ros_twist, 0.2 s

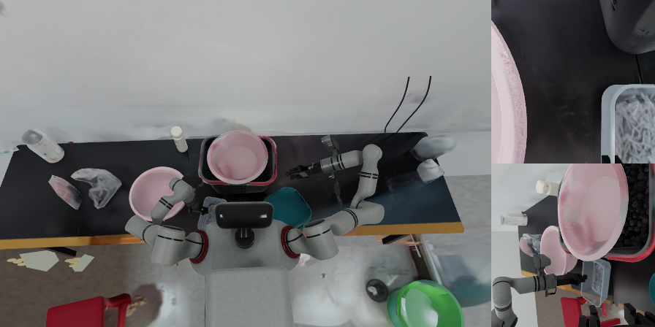R 297 -205 356, 3 83 -56, -2 -56 -83, 35. L 239 204 63, -3 -14 -99, -22 -96 15, 3. Camera -191 9 1435, 45 -2 -89, -4 -100 0

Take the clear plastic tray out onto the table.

right_twist: {linear: {x: 0.000, y: 0.000, z: 0.000}, angular: {x: 0.00, y: 0.00, z: 0.00}}
right_gripper: {position: 0.035}
left_twist: {linear: {x: -0.003, y: -0.002, z: -0.023}, angular: {x: 0.00, y: 0.00, z: 0.00}}
left_gripper: {position: 0.000}
